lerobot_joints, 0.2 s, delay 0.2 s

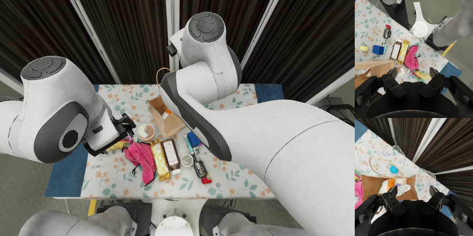R joints 7 -9 16 -130 -4 142 -59, 535 -40 334, 34 6 -94, 60 -78 17, 85. L joints -15 -48 5 -154 -3 101 85, 269 182 335, -11 -8 -99, -62 78 1, 85. Camera 121 -23 901, 39 4 -92, 5 -100 -2
{"right_j1.pos": 6.7, "right_j2.pos": -8.5, "right_j3.pos": 15.6, "right_j4.pos": -130.2, "right_j5.pos": -3.5, "right_j6.pos": 141.6, "right_j7.pos": -59.5, "right_grip.pos": 100, "left_j1.pos": -14.8, "left_j2.pos": -47.7, "left_j3.pos": 4.5, "left_j4.pos": -154.2, "left_j5.pos": -2.7, "left_j6.pos": 101.2, "left_j7.pos": 85.4, "left_grip.pos": 100}

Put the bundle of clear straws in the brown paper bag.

{"right_j1.pos": 3.6, "right_j2.pos": 4.0, "right_j3.pos": 11.5, "right_j4.pos": -111.5, "right_j5.pos": -1.6, "right_j6.pos": 124.2, "right_j7.pos": -68.4, "right_grip.pos": 100, "left_j1.pos": -14.8, "left_j2.pos": -47.7, "left_j3.pos": 4.5, "left_j4.pos": -154.2, "left_j5.pos": -2.7, "left_j6.pos": 101.2, "left_j7.pos": 85.4, "left_grip.pos": 100}
